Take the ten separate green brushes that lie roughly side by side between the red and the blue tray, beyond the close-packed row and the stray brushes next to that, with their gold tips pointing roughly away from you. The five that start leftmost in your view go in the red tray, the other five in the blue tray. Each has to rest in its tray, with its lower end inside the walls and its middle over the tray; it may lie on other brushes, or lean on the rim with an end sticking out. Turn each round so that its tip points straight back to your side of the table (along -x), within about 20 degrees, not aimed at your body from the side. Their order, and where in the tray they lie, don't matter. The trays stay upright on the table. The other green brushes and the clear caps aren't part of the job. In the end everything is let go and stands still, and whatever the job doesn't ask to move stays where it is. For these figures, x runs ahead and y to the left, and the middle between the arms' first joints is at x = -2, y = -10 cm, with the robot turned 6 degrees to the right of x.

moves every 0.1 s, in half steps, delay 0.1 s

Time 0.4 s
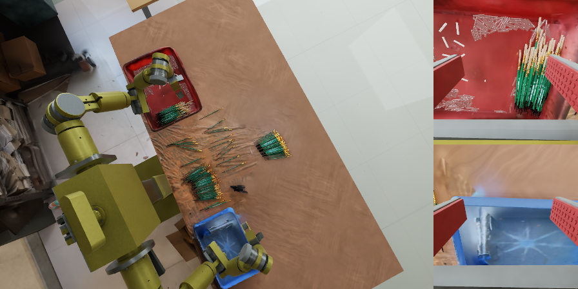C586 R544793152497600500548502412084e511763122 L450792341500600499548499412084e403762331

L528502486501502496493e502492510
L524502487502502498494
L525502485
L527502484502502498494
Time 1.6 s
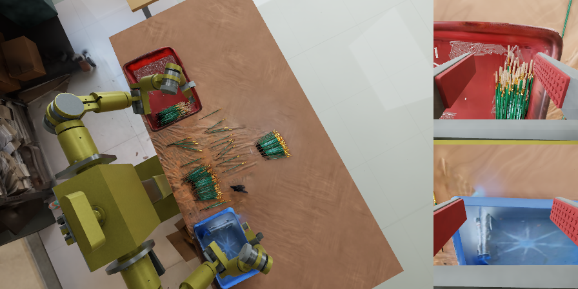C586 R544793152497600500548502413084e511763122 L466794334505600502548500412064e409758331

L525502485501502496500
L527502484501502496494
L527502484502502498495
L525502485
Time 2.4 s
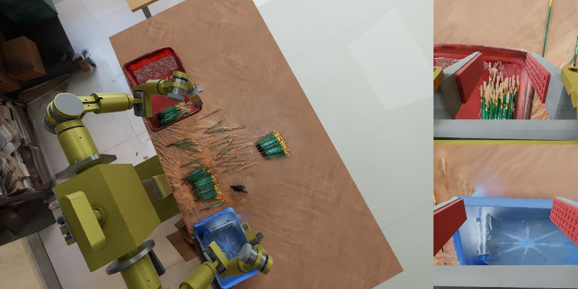C586 R544793152497600500548502413084e511763122 L477795329509600504548499412048e413757328

L525500485502502498495
L525502485502502498495
L527502484502502498494
L527502482502502498494
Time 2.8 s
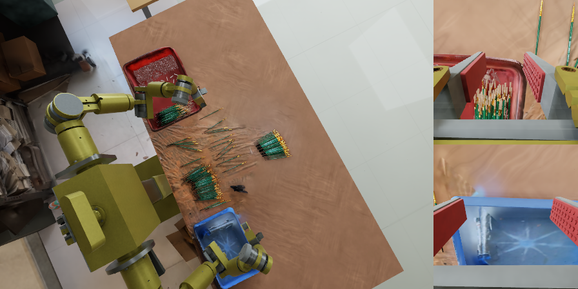C586 R544793152497600500548502413084e511763122 L482795327510599506548500412042e415755326

L527500484
L525502485501502496495
L525504485501502496495
L525506483
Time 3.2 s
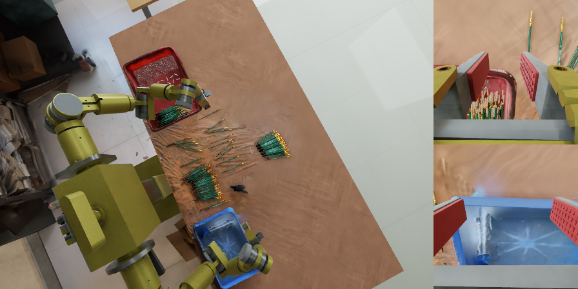C586 R544793152497600500548502413084e511763122 L488795325513599507548500412034e418754324

L525508483502502498494
L525508485502502498495
L523510485502502498500e505492503
L523512485502502498494e503496504
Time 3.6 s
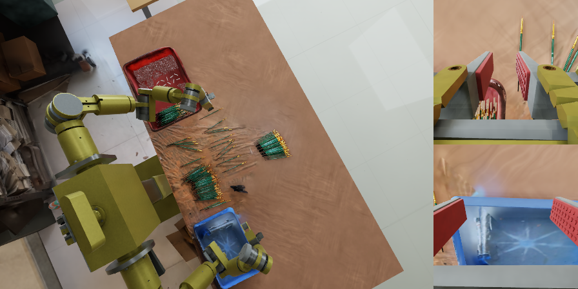C586 R544793152497600500548502413084e511763122 L493797322514599508547500412026e419753323

L520514488502502498494
L520516486
L518518486502502498500
L516520489
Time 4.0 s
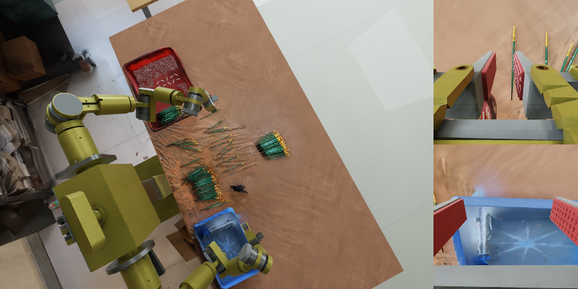C586 R544793152497600500548502413084e511763122 L498800320517598509547500412020e420753322

L512520489500502498500
L508514490
L506512491
L508514490502502498500e496498509
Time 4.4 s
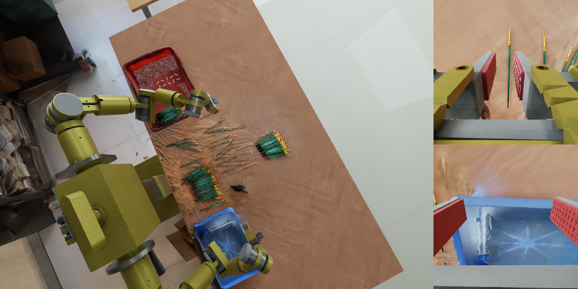C586 R544793152497600500548502413084e511763122 L500803320517598509547500412020e420754322

L508516490e496498511
L505514495
L507510493
L504512491
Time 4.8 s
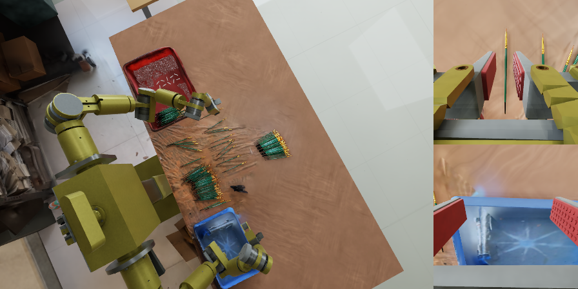C586 R544793152497600500548502413084e511763122 L502806319519598510547500412020e419754323

L503508493
L503508493
L503508493
L501508494
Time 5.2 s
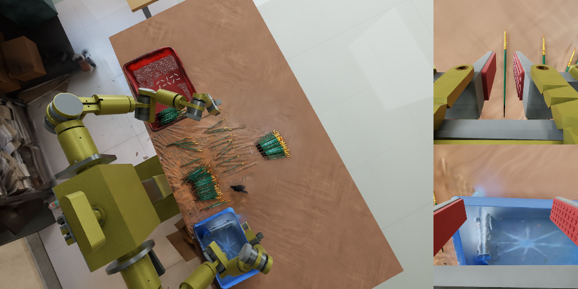C586 R544793152497600500548502413084e511763122 L502808319518598510547500412020e419754322

L501508494
L503508493
L503506493
L501504494e498496511
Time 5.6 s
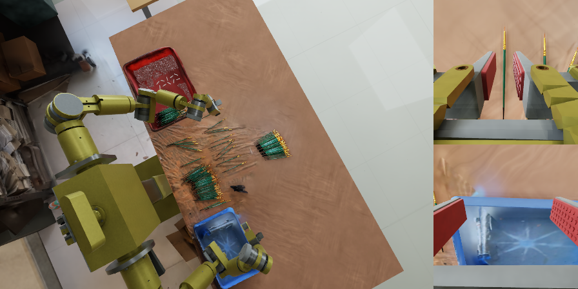C586 R544793152497600500548502413084e511763122 L503810318518598510547500412020e419755322

L501504494e498496511
L500504498
L499504496
L501506494
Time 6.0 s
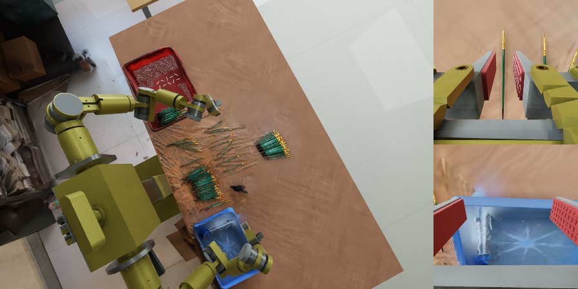C586 R544793152497600500548502413084e511763122 L503810318519598510547500412020e419754323

L501506494
L499506494
L501506494
L501506494
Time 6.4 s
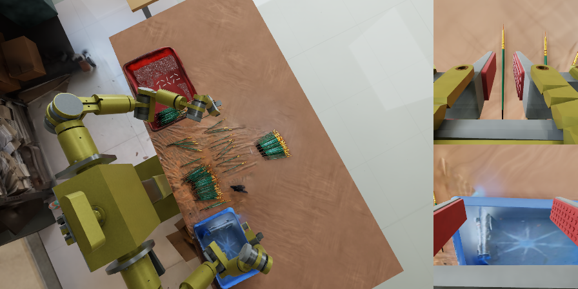C586 R544793152497600500548502413084e511763122 L503812318519598510547500412020e418755323

L501504496
L499504496
L499502494
L501502494
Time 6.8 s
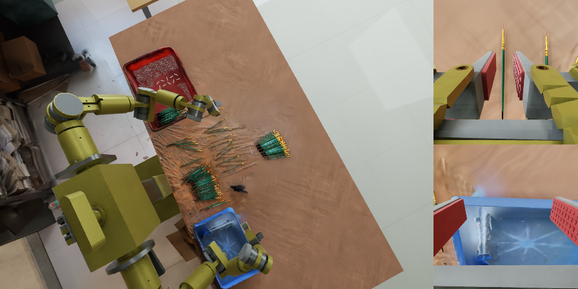C586 R544793152497600500548502413084e511763122 L503812318518598510547500412020e418755323

L501502494
L501500494
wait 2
L500506498
L500510500
L500510500
L500508498500502500500
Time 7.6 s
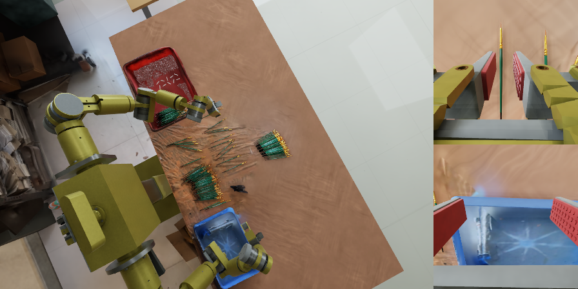C586 R544793152497600500548502413084e511763122 L503814317519598509546500411020e418755323

L500508498
L498508500
L498506500500502500500
L500506500
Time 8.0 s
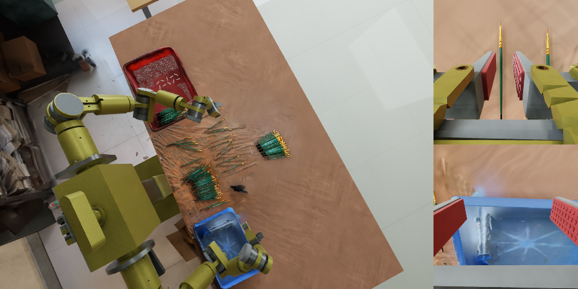C586 R544793152497600500548502413084e511763122 L503815317519598509546500411020e417756323

L500506500
L500504500
L500504500
L500506500
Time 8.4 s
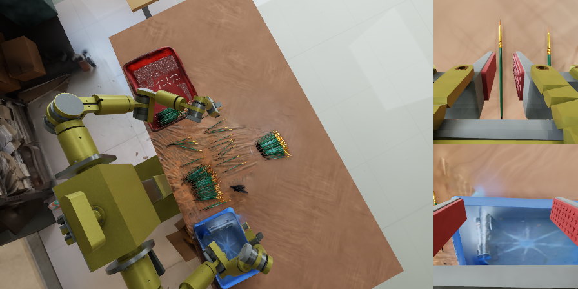C586 R544793152497600500548502413084e511763122 L503816317519598509545500411020e417756323

L500504500
L500504500
L500504498
L500506498
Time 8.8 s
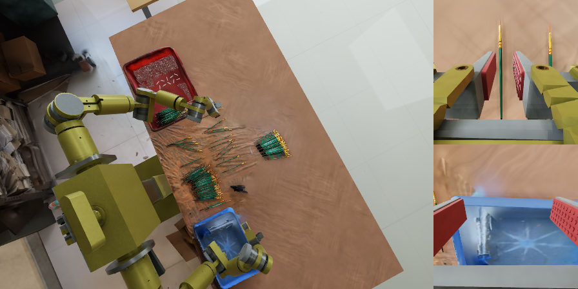C586 R544793152497600500548502413084e511763122 L503817317519598509545500411020e416757323

L500506500
L500504500
L500504500
hold
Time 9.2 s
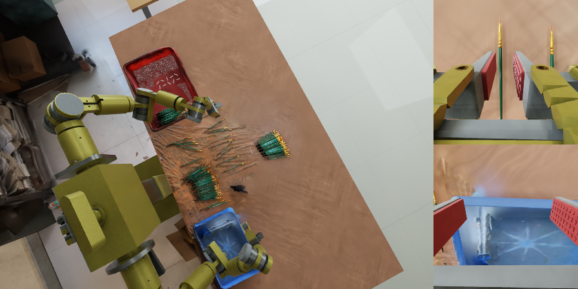C586 R544793152497600500548502413084e511763122 L503818317519598509545500411020e416757323

hold
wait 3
L498502500
L496504501
L496506501
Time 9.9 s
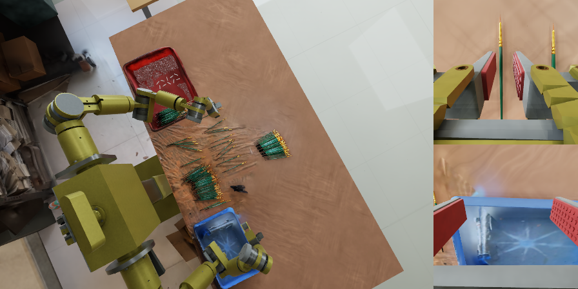C586 R544793152497600500548502413084e511763122 L502819318518598509545500411020e416757323

L498508500
L500508500
L500506500
hold
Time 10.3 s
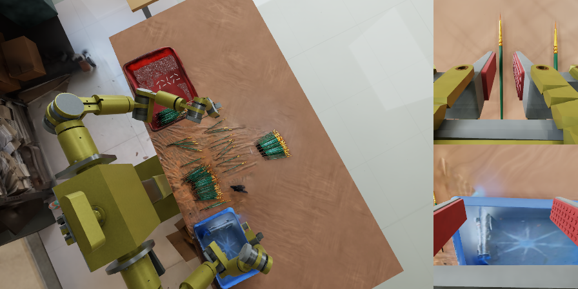C586 R544793152497600500548502413084e511763122 L502820317519598509545500411020e415758323

L500504500
L500504500500500500490
L498502500500500500490
L498502500500500500489
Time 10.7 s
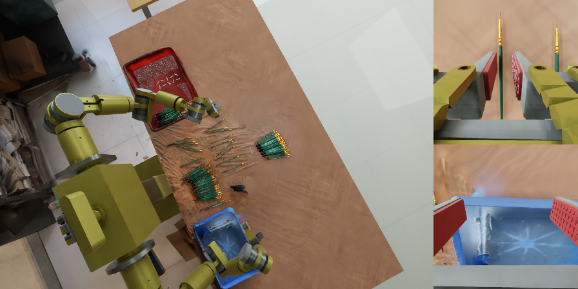C586 R544793152497600500548502413084e511763122 L502821317519598509545500411013e415758323

L500502500
L500502500500500500493
hold
hold
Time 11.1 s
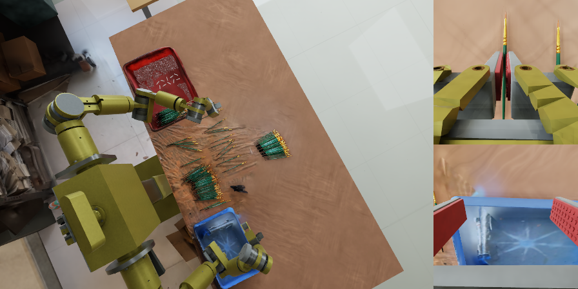C586 R544793152497600500548502413084e511763122 L502821317519598509545500411004e415758323

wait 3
L500498500
L500492500
L500488500
L500480500
L502474500
L502472500
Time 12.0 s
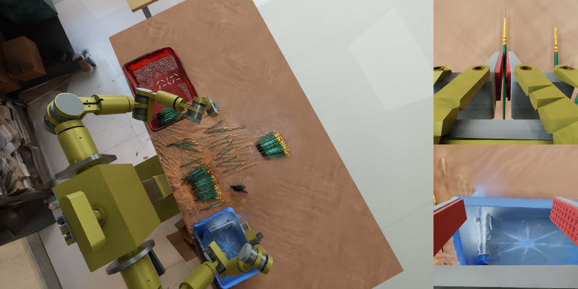C586 R544793152497600500548502413084e511763122 L502818318519598510545500410004e416757323

L502472500
L502474500
L502474500
L500474500
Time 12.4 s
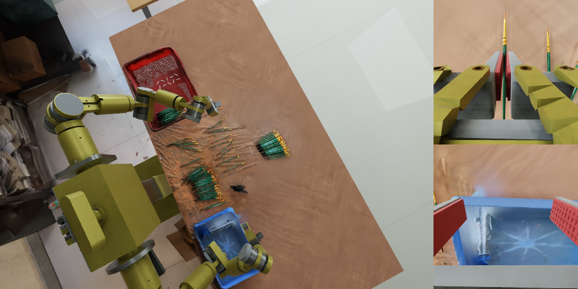C586 R544793152497600500548502413084e511763122 L502813318519598510544501410004e417755324

L500472500
L502472500
L502472500
L502472500
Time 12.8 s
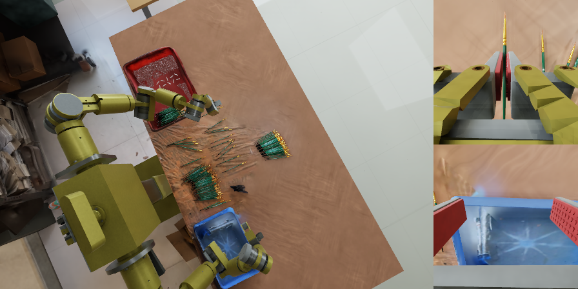C586 R544793152497600500548502413084e511763122 L502808318519598510544501410003e419753324

L502472500
L500474500
L500474500
L502472500
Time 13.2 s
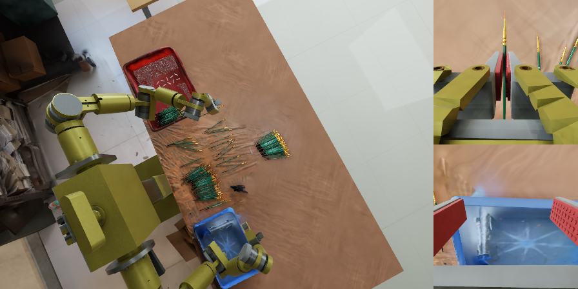C586 R544793152497600500548502413084e511763122 L502802318519598510544501410003e421751324

L502472500
L502484500
L502494500
L500500500
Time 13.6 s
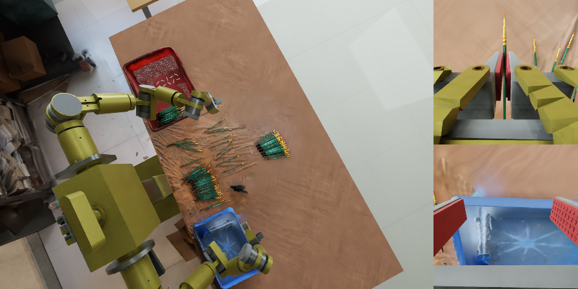C586 R544793152497600500548502413084e511763122 L502798317519598510544500410003e422749324

L500500500
hold
R498504511 L488500502500504500497
R496506521 L477500507500508500497
R495508526 L473500510500510500497
R495508527502500498500e506498491 L473500508500516500497
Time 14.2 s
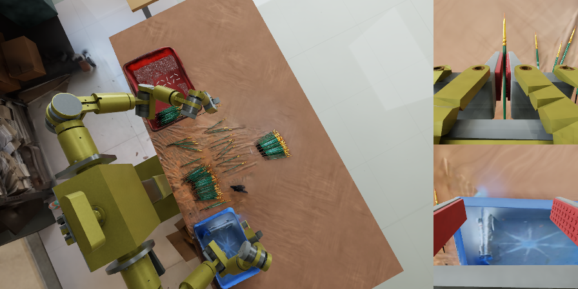C586 R543794155496600500549501413084e511763123 L499798318520598509541500409003e420750326

R495508527e507496486 L473502508500522500497
R496508521 L473502510500524500497
R497508525500502498494 L473500510500524500497
R495508527502502498494 L473500510500524500497
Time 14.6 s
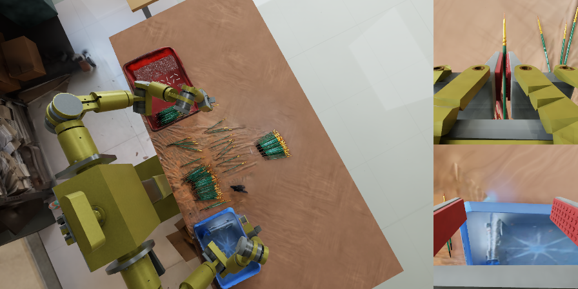C586 R542796161498600500548501412084e511763123 L493798320521598505523500403003e414753332

R493508526502500498495 L473502510500522500497
R495508526500500498495e504498499 L473502510500522500497
R495508527e506496499 L471500510500524500497
R497506523500500498500 L473500510500524500497
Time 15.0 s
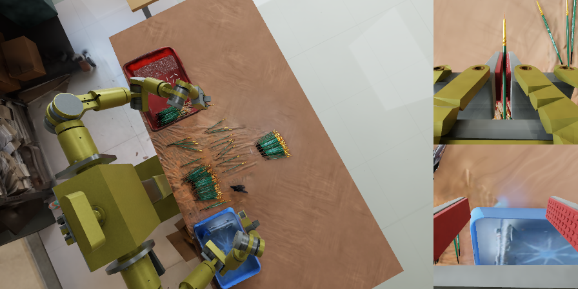C586 R541798166499600501548501412077e511764124 L488798321521598502508500400003e410753336

R495506526502500498494 L473502510500524500497
R495508527502500498495 L473502510500524502497
R497508525 L473500510500522502497
R495508526502502498495 L473500510500522500497
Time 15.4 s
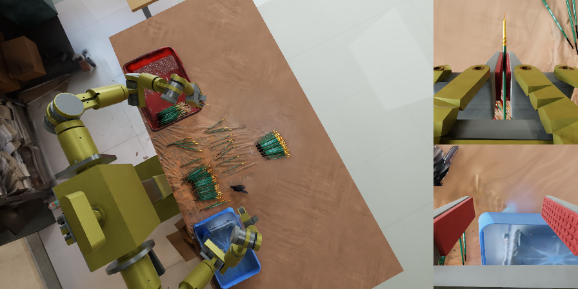C586 R540799172501600501548501412070e510763126 L482798323520598498489500401003e404753341

R495508526 L473500510500524500497
R495508526 L473500510500524500497
R495508527500500498495 L473500510500524500497
R495508527 L473500510500524500497
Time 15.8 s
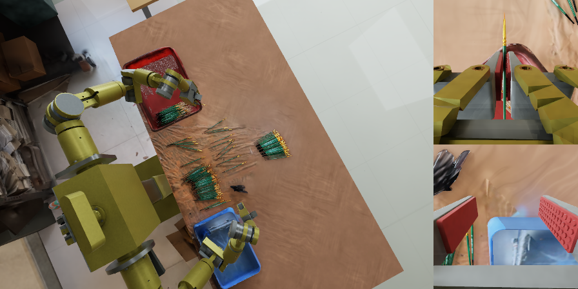C586 R540801178503600502547501412065e509764129 L476798325519598494469500405003e399753346

R495506526502500498500e501498506 L473500510500522500497
R495506526502500498495e501498504 L473502510500522500497
R495508527502500498495 L473502508500524500497
R495508527 L473500510500524500497
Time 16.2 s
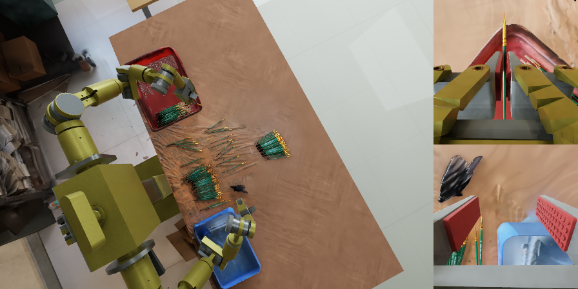C586 R539803184504600503546501411057e509764131 L470798326518598490452500412003e393752350

R495508526500502498495 L473500510500524500497
R495508526 L471500510500524500497
R495506526502500498500 L473500510500522500497
R497506527 L473500510500528500497
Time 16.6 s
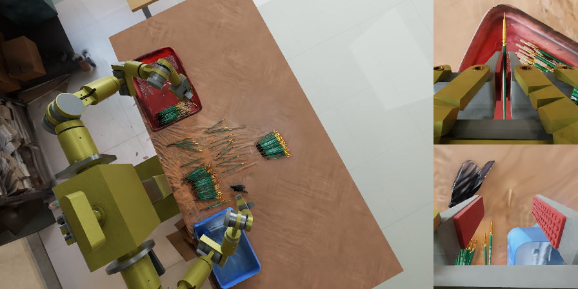C586 R538804188505600503546500411053e508764134 L465798328516598487439500421003e389751353

R495508527502500498500 L473500508500534500497
R495508526501502496494 L473500510500534500497
R495508526501502496494 L473500510500534500497
R495508527502500498492 L473500510500536500497
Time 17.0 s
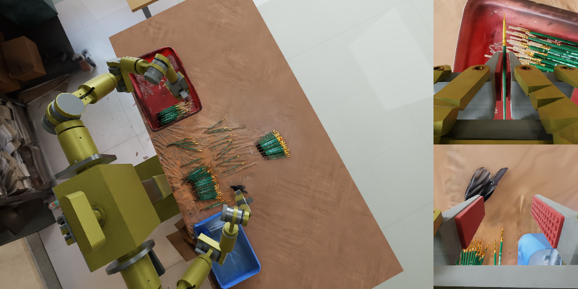C586 R537806194508600504545500411049e507764136 L460798329512598484420500439003e385749356

R495508527 L473500510502536500497
R495506526502500498495 L473500510502534500497
R495506526501502496500 L473500510500534500497
R495506527501502496495 L473500510500536500497
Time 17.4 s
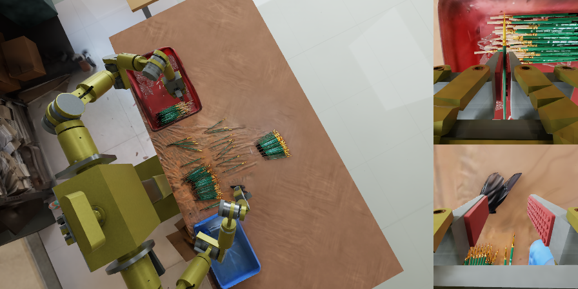C586 R536807200510599505544500410041e506764139 L453798331507598481406500467003e381746359

R495506527 L473500510500536500497
R495504527502500498495e507490507 L473500510500536500497
R495504527e509490504 L473500510500534500497
R497504525501500496494 L473500508500534500497
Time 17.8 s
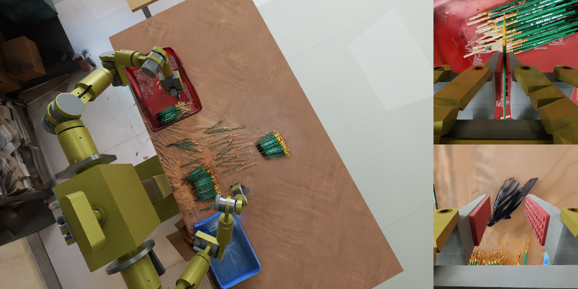C586 R535808206512599506544500410037e505763141 L449798333503598480400501490003e379744361

R495502526 L473500508500536502497
R495502527502502498494 L473500510500536502497
R495502527 L473500510500534500497
R495502527502500498495e512486508 L473500510500534500497
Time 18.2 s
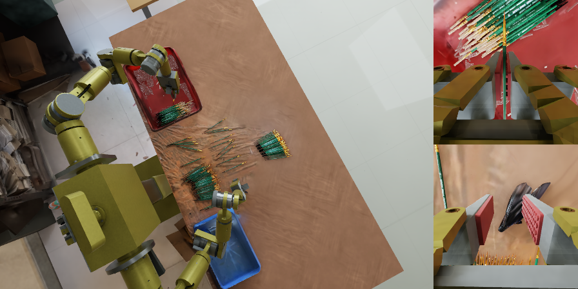C586 R534809211514599507543500410031e505762144 L443797335497598480401501517003e378741363

R495502527501500496500e513486505 L473500510500536500497
R499502525501502496494 L473500508500536500497
R495502527 L473500510500536500497
R495502527502500498494 L473500510500536500497
